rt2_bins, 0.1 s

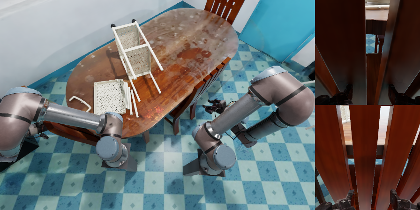R 455 -326 -40, 59 63 -50, 73 -68 -1, 64. L 235 802 -92, 59 -56 -58, -68 -73 0, 64. Camera -146 44 1021, 46 2 -89, 7 -100 2

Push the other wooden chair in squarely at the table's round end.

0 128 128 128 128 128 128 71 129 127 128 128 128 128 72
